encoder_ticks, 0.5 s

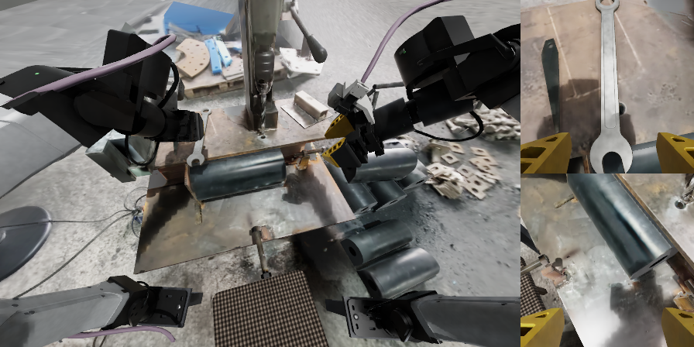R joints 15 91 101 -75 -37 -50, 306 -121 301, 17 68 -72, 97 -26 -2, 60. L joints -21 81 84 -52 -17 -19, 368 223 279, 69 6 -72, 8 -100 0, 54. Camera 45 16 560, 57 3 -82, 4 -100 0
2224,3088,3200,1198,1628,1475,60,1813,2975,3004,1459,1856,1834,54

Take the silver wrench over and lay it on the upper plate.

2224,3088,3200,1198,1628,1475,60,1799,2957,3023,1421,1840,1818,55
